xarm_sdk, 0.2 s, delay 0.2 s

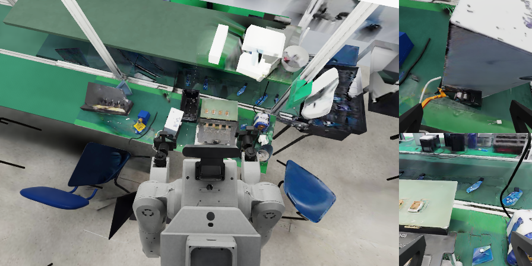R 444 -246 191, 94 2 -34, 2 -100 0, 89. L 370 246 177, 79 -2 -61, -3 -100 0, 89. Camera 8 28 1436, 30 1 -95, 1 -100 -1
right.set_servo_cartesian([444.0, -245.8, 191.3, -179.7, -70.2, 0.8])
right.set_gripper_position(844)
left.set_servo_cartesian([370.5, 246.0, 176.6, -179.6, -52.2, -2.0])
left.set_gripper_position(844)

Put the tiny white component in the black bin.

left.set_servo_cartesian([359.0, 235.5, 166.4, -176.0, -49.3, -16.2])
left.set_gripper_position(616)
